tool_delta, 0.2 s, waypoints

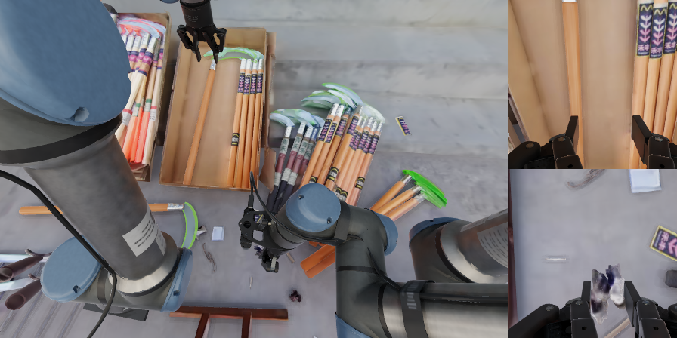R 26 636 146, -24 97 0, 9 2 100, 32. L -146 420 680, 1 100 9, 99 0 -16, 50. Camera 738, 0 84 54, 100 0 0

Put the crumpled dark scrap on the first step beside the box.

R491557457493504514468 L500500500500500500501
